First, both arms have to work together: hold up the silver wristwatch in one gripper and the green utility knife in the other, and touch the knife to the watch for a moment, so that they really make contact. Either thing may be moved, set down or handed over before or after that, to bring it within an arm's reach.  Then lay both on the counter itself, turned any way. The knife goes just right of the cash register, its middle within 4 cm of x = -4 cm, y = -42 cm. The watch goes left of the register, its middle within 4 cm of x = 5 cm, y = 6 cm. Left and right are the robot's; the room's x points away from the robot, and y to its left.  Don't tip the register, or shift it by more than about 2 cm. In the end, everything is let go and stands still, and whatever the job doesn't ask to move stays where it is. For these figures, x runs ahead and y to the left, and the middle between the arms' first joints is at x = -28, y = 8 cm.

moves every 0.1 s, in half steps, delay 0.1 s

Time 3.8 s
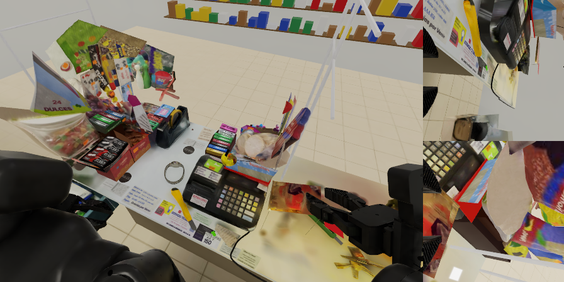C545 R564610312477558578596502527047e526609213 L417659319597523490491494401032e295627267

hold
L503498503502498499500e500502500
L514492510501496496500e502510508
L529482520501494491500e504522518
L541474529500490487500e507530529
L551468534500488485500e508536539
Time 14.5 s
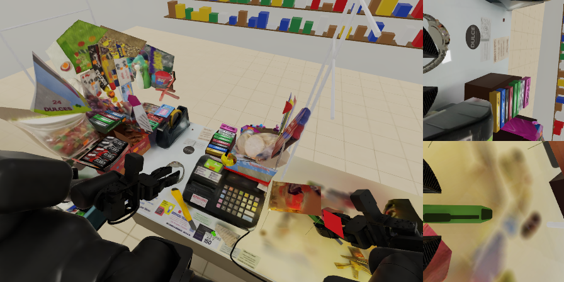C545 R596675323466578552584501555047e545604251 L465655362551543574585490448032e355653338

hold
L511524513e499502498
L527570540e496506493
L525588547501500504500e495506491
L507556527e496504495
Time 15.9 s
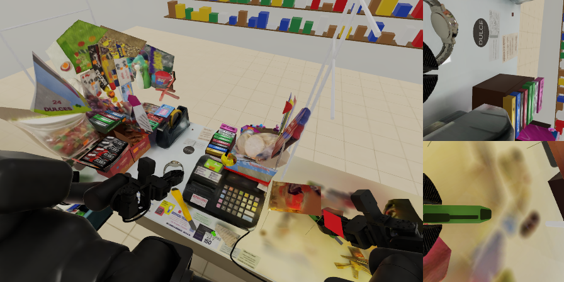C545 R596675323466578553584500554022e545604251 L469666369551543575585491448005e355654337

R500500500500500500479 L500500500500500500495e501508491
R498500501
hold
hold
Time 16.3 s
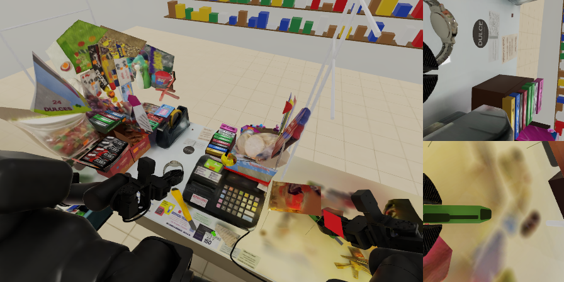C545 R596675323466578553584500554022e545604251 L469666369551543575585491448005e355655336

hold
hold
L499498498499502498496e496498501
L501492496501508496496e483494505
L501482491504516492496e465488509
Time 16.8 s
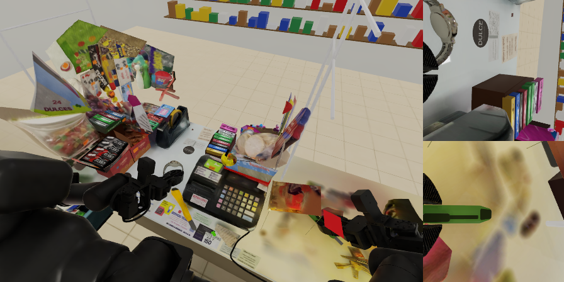C545 R596675323466578553584500554022e545604251 L470666369553542574583490446005e352654336

L499470484507524489496e449480512
L497456476508530485496e435472514
L493448464510536484496e425466513
L489440451512540484496e420458511
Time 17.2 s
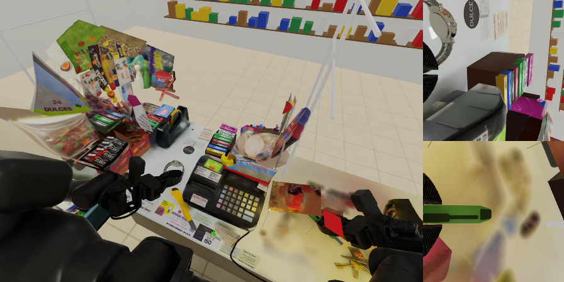C545 R596675323466578553584500554022e545604251 L470661364568535564571486431005e343651338

L482438436510542484496e416452506
L476436424510544486496e416448501
L470436413510544486496e417446497
L466438408509544489496e424444491
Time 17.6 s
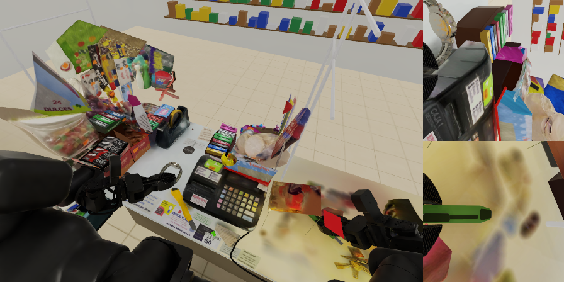C545 R596675323466578553584500554022e545604251 L466648347590522537541486410005e325640338

L464444407508540491496e431446486
L464448413508536491496e441452485
L467458422506530494496e451458486
L474468443505522496496e465468488
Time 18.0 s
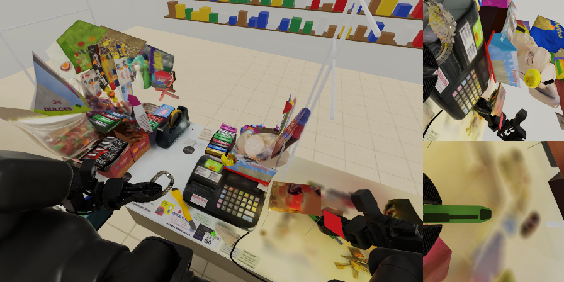C545 R596675323466578553584500554022e545604251 L459639329598517513515488402005e314632336

L485478465503514497496e479480492
L494486487e491490497
L499492496
L499492498
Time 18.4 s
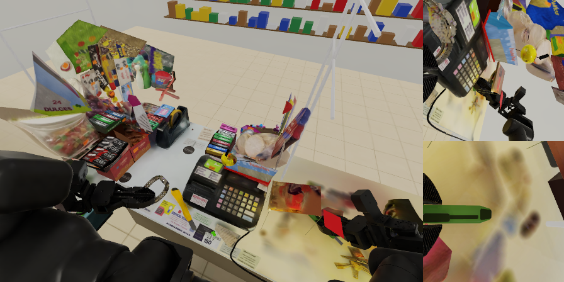C545 R596675323466578553584500554022e545604251 L457637325598516507509489401005e310629335

L500492500
L500494500
L500494500
L500494500
L500494500
L500494500
L500494500
L500496500
hold
R501498502e500500500
R497490505507502502490e498506494
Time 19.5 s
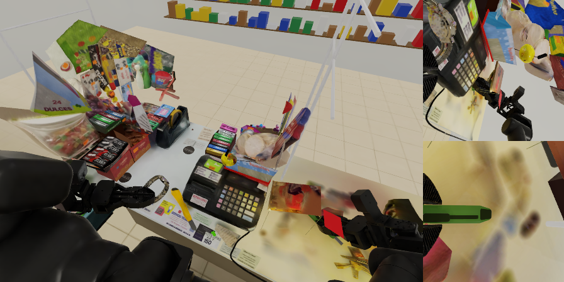C545 R596675323466578552584501554022e545605250 L457637325599515507509489401005e310628335

R497480511514506506490e495516483
R500468513522510510490e491526471
R506452511528514510490e487532464
R514434504533518506490e483532453
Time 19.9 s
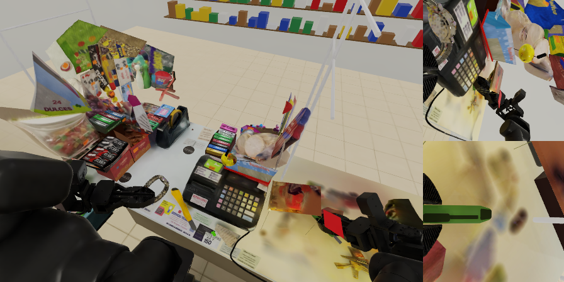C545 R596670324465569564587499549022e543609245 L457637325599515507509489401005e310628335

R523424486535520506490e477534447
R535418464535522504490e474536445
R542412447534526502490e470534445
R547408430531526499490e465532444
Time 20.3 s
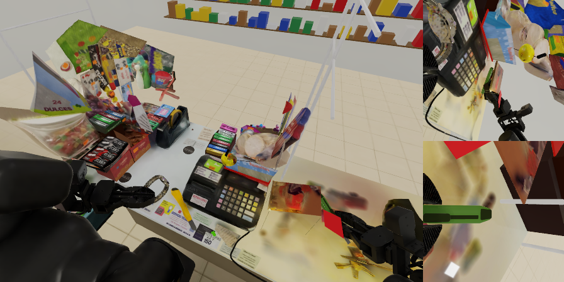C545 R602655318475551582594492534022e538615235 L457637325599515507509489401005e310628335

R545412416529526497490e465528448
R542420413526526496490e465524450
R532434414519522494490e468518458
R524450429513518496490e475512468
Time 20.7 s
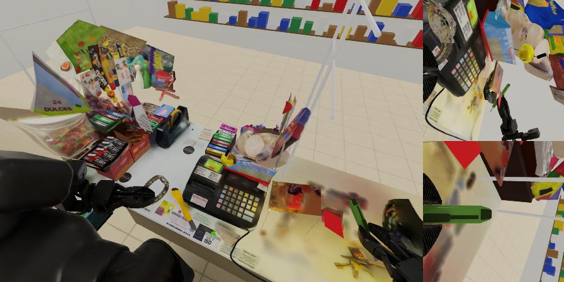C545 R610640301490538592598486516022e532620226 L457637325599515507509489401005e310628335

R513466456508510498490e486508481
R505486482e494502494
R501492497
R501496502
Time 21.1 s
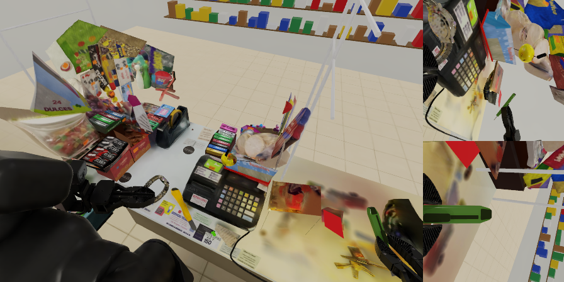C545 R611636295495535593598484511022e530621223 L457637325599515507509489401005e310628335

R503496501
R503496501
hold
hold
R494496500e494504494
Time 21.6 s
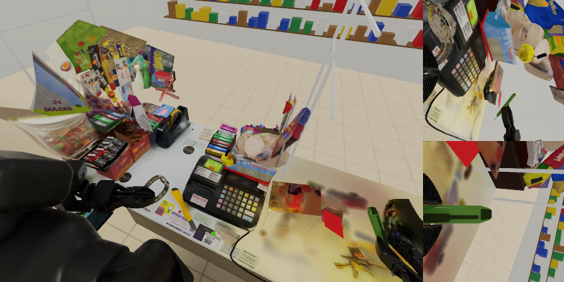C545 R611636295495535593598484511022e529621222 L457637325599515507509489401005e310628335

R480496498501498497490e486506483
R460494492502492493490e474508471
R439492486501488491490e463506457
R421488481499486490490e451502446
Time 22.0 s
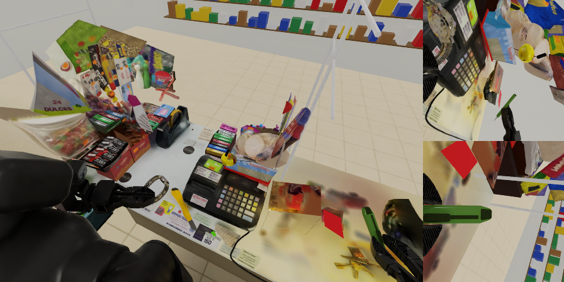C545 R604635294491534594597481516022e525622217 L457637325599515507509489401005e310628335

R403482478496484489490e443498438
R390476476496482487490e435490435
R379472476495480485490e429482434
R373472477493480485490e426472438
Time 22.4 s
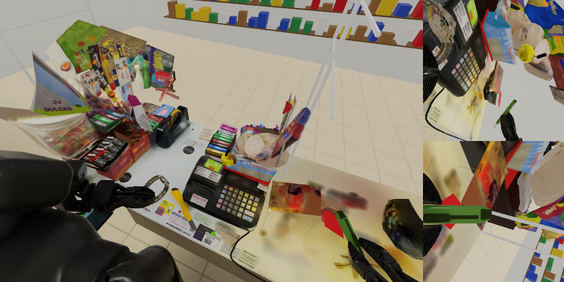C545 R583631290483537591592473528022e513620206 L457637325599515507509489401005e310628335

R371472482491478486490e427466441
R374476486490480488490e429460449
R383478489491482490490e434460458
R401482492491484492490e444464468
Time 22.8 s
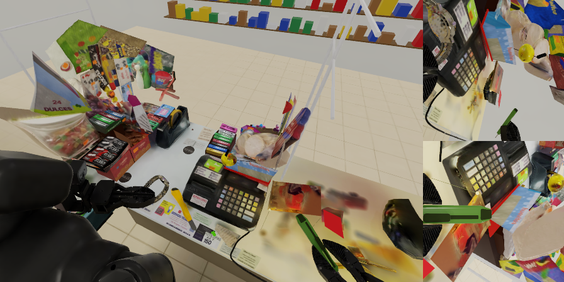C545 R557626287474544586585468542022e500615196 L457637325599515507509489401005e310628335

R425488495494488494490e459470477
R453494498497494497490e473480488
R481498500e488492495
R496498499
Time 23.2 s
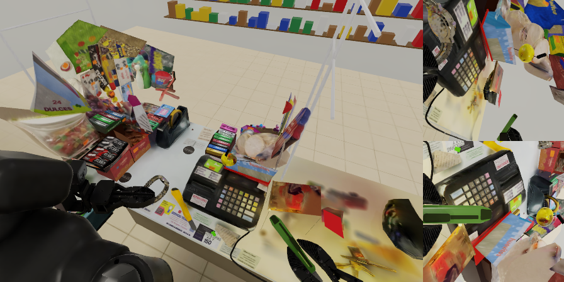C545 R547624287470547583581467548022e493610192 L457637325599515507509489401005e310628335

hold
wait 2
R492506513497496499490e505500503
R466524551496488495490e519506507
R425546600495476491490e534514514
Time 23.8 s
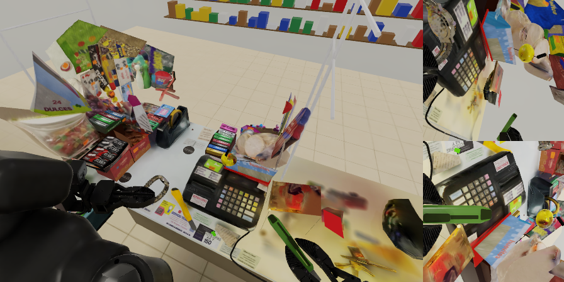C545 R545626290469549582579466550022e495611193 L457637325599515507509489401005e310628335

R379556633496464487490e547520523
R339554641500454481490e555524529
R312540629506450479490e556524532
R301524605512452479490e553522534
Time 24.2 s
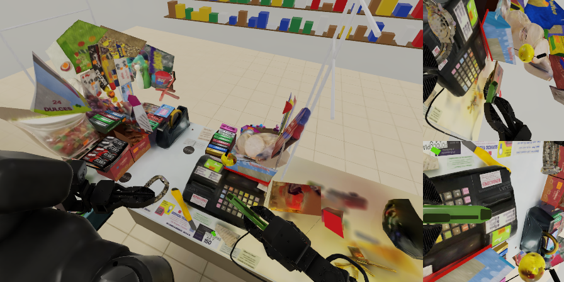C545 R517636317455554571558457569022e504614198 L457637325599515507509489401005e310628335

R310508575517458480490e543518530
R342500546517466486490e535512525
R398496522510478493490e524508517
R456498508503490497490e511504509
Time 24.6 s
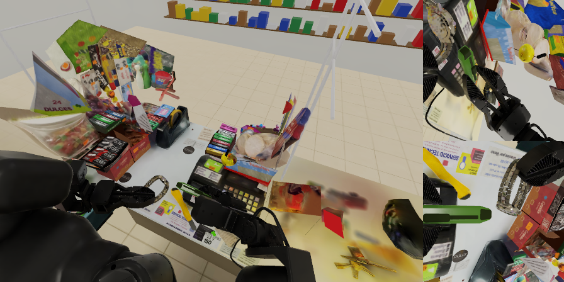C545 R487637328445553565535445575022e511617202 L457637325599515507509489401005e310628335

R490498503
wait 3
R496500501
R492502502
R490504503
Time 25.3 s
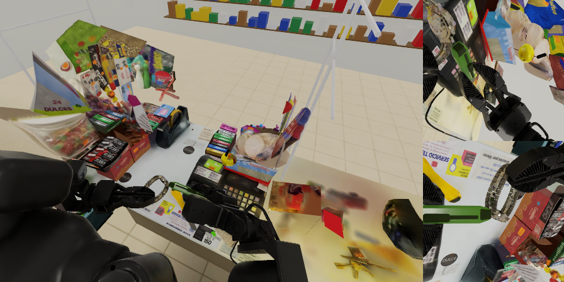C545 R485637329445553564534444576022e512617203 L457637325599515507509489401005e310628335

R490504501
R494504500
R494504500
R494504500
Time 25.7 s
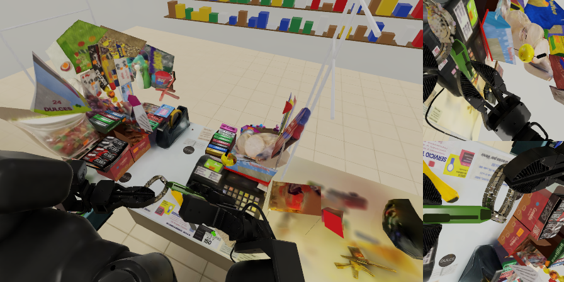C545 R484637329445553564534444575022e512617203 L457637325599515507509489401005e310628335

R492506501
R494504502e506484498
R494504500e506482498
R491504499
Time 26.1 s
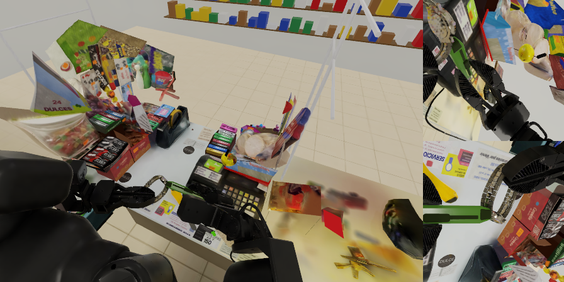C545 R483638329445553564534444575022e512616203 L457637325599515507509489401005e310628335

R494504500
R494504500
R490504501
R489504499
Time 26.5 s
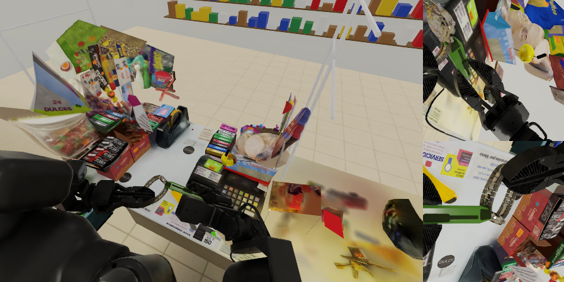C545 R482638330445553565535444575022e513615203 L457637325599515507509489401005e310628335

R500500500
R500500500500500500490
hold
hold
